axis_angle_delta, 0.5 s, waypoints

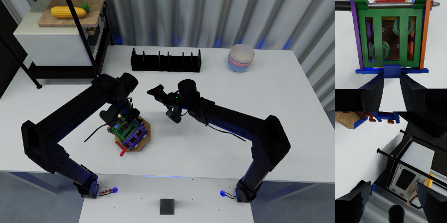R 344 68 207, 43 84 -32, -21 44 87, 69. L 265 159 160, 15 -12 -98, 66 75 1, 24. Camera -171 4 853, 56 1 -83, 2 -100 1

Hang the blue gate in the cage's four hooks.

right position: 0.0 -0.1 0.0; rotation: -0.92 -0.11 -0.39 0.3; gripper: 7.0
left position: 0.1 -0.2 -0.8; rotation: 0.60 -0.56 -0.58 0.2; gripper: 0.0
